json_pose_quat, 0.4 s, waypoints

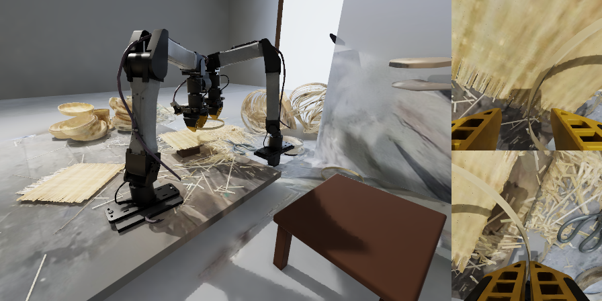R 234 -133 225, 0 -1 -100, 45 -89 0, 2. L 164 15 218, -1 2 -100, 44 -90 -2, 44. Camera -520 437 458, 70 -59 -40, -65 -76 0
{"right": {"position": [0.234, -0.133, 0.225], "rotation": [0.003, 0.973, 0.231, -0.002], "gripper": 0.002}, "left": {"position": [0.164, 0.015, 0.218], "rotation": [0.009, -0.974, -0.227, 0.003], "gripper": 0.044}}

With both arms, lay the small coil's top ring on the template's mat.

{"right": {"position": [0.233, -0.133, 0.225], "gripper": 0.000}, "left": {"position": [0.165, 0.016, 0.221], "rotation": [0.003, -0.974, -0.225, 0.003]}}
